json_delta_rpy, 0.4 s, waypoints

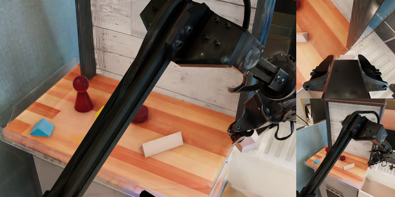R 414 -78 37, 28 42 -86, 81 -58 -2, 48. Camera -124 -192 530, 67 39 -63, 50 -87 0

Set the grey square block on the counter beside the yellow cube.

{"arm": {"position": {"x": -2.4, "y": -2.1, "z": -17.7}, "rotation": {"roll": -0.1, "pitch": -0.5, "yaw": -0.9}, "grip": 0.88}}
